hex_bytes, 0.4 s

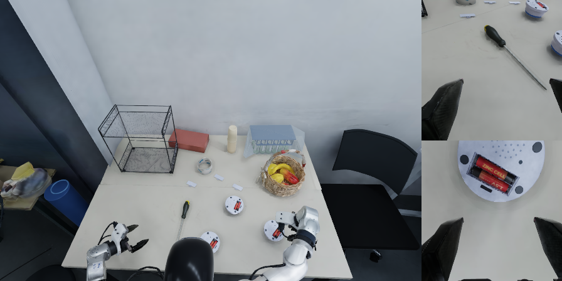R 311 925 349, -16 99 4, 30 1 95, 69. L -307 882 332, 69 39 61, 70 -13 -70, 82. Camera 1000, -2 72 70, 100 3 0

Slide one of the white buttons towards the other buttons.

8318019968008008002D1800800800800800800000
